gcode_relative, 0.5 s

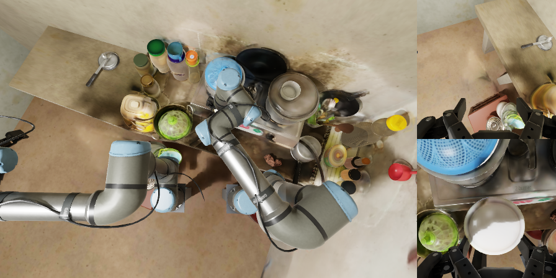R 407 -68 297, 0 0 -100, -41 -91 0, 84. L 223 763 399, 35 19 -92, 71 -70 13, 88. Camera 73 -14 1192, 23 0 -97, 2 -100 0

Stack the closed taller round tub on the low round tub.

T1 G91 G1 X-120.8 Y-172.5 Z-48.1 A0.0 B0.0 C0.0 S74.1
